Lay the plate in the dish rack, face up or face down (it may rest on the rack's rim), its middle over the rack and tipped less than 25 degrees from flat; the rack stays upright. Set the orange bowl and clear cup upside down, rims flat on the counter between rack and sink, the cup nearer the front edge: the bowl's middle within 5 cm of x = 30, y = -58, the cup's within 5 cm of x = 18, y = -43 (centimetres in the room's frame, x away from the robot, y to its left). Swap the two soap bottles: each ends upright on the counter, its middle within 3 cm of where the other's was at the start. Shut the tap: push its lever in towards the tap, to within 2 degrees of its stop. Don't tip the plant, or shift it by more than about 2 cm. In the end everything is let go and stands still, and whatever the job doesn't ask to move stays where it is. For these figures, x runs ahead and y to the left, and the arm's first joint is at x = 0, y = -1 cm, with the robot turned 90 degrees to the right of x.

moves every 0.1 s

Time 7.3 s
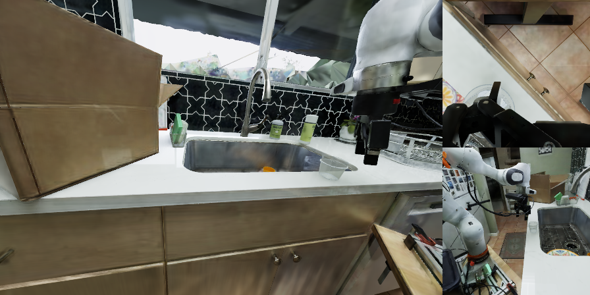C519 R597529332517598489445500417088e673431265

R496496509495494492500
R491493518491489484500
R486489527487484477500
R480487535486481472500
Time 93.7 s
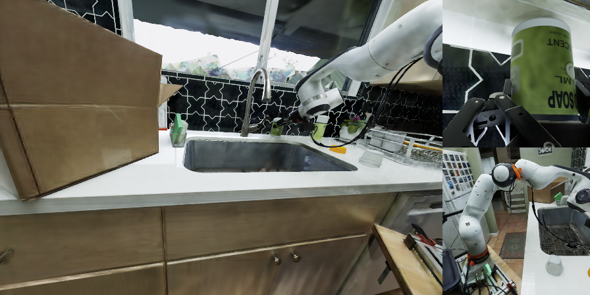C519 R593532476455560567417500444066e621457326

R499496503
R499498503
R499499502
R499500502
R499500502
R500500502
R500500502
R500501502
R500501502
R500501502
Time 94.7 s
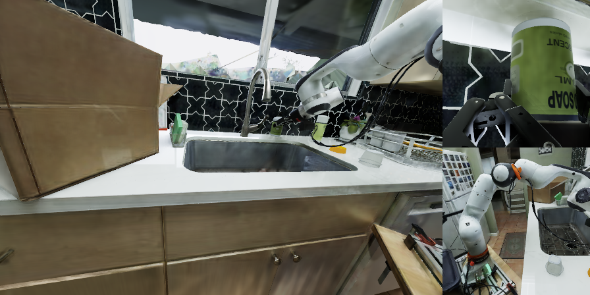C519 R593531476455559567417500444066e621456326

R500502502
R522502496
R543502491
R563503485
R573501478
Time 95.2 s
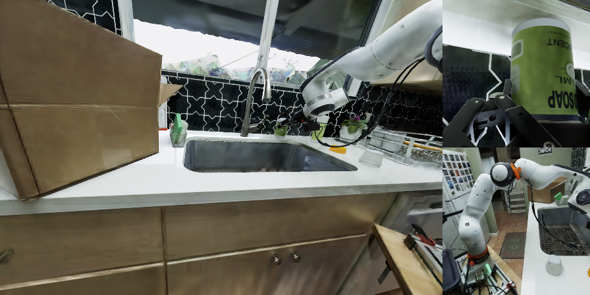C519 R604533476458561568416501446066e624455326

R574497472501498502490
R570494468501497503490
R562493467502497503490
R556494468502497503490
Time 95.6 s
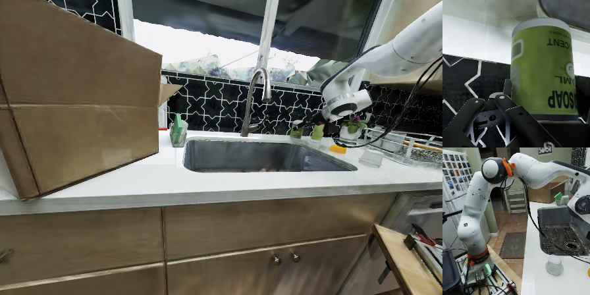C519 R628533472459561567415501447066e632450325

R545496471502497503490
R536499474502496503490
R523502479502496503490
R514504482502497502490
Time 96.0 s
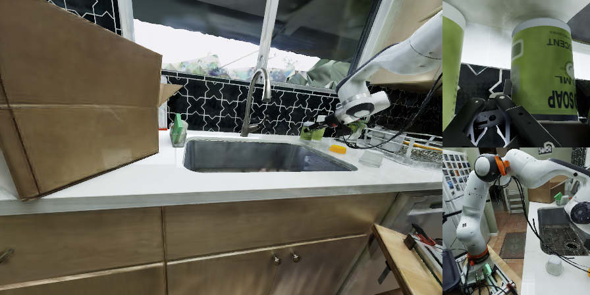C519 R641534467458561567415500447066e638447323

R504507486502497502490
R498509489502497502490
R495505491503497502490
R496502493503498502490
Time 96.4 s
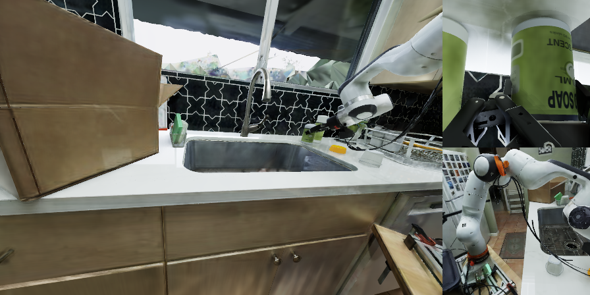C519 R642536466457561566416499446066e638446323

R497500494503498501490
R497500495503498501490
R497500495503498501490
R497500495503499501490
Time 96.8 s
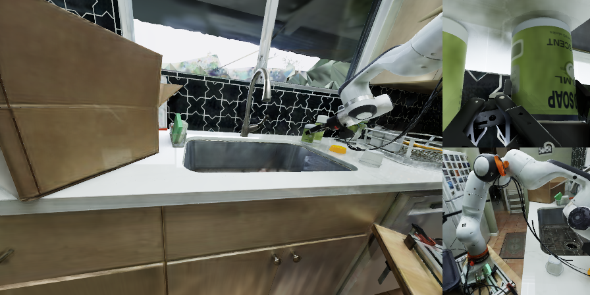C519 R642536466457560567416500446066e638446323

R497500494
R497500494
R498500495
R499500496
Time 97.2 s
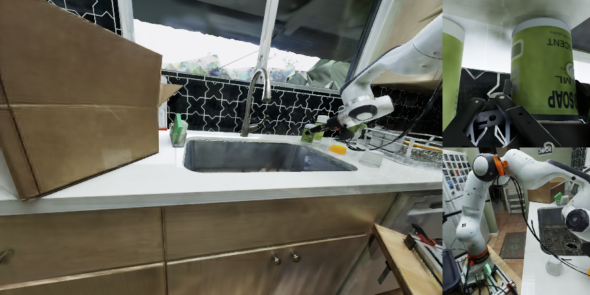C519 R641536465456559568417500445066e639446322

R500500498
hold
hold
hold
hold
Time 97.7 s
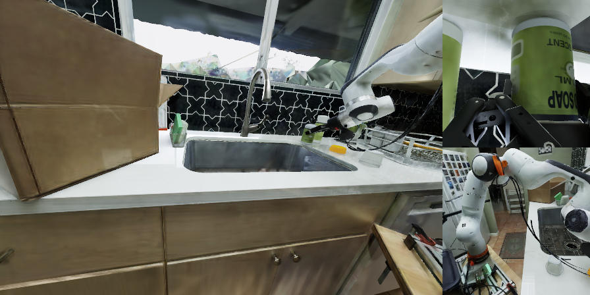C519 R641536464455559567417500445066e639445322

R501500501499500500522
R501500501499500500522
R501500501499500500522
R501501501499500500516
